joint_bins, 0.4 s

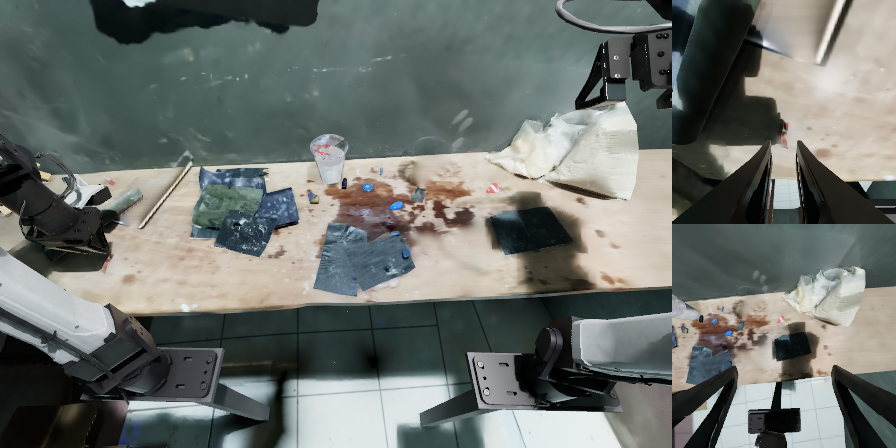R joints -13 76 99 -84 -6 -11, 274 -359 320, 49 -1 -87, -2 -100 0, 98. L joints 40 96 59 -52 1 39, 219 492 45, 3 0 -100, 3 -100 0, 28. Camera -90 -9 559, 58 4 -81, 2 -100 -3

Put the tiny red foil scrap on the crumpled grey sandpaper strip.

128 128 128 128 128 128 255 127 128 128 128 127 127 70
